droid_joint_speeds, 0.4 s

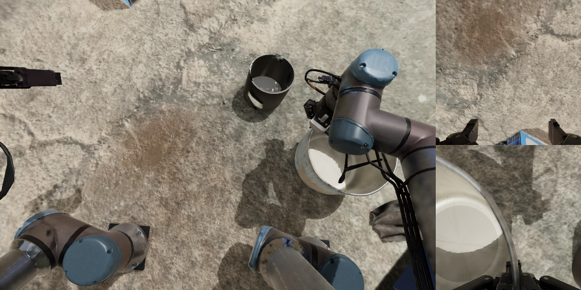R joints 74 -96 125 -119 -91 24, 419 -289 141, 0 -2 -100, 65 76 -1, 4. L joints 73 -127 111 -103 -82 -16, 369 364 436, 51 -2 -86, -2 100 -3, 87. Camera 149 -18 830, 26 4 -96, 7 -100 -2

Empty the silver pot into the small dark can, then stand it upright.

[0.00, -0.01, -0.01, 0.01, 0.00, 0.00, 0.59, 0.00, 0.00, 0.00, 0.00, 0.00, 0.00, 0.01]
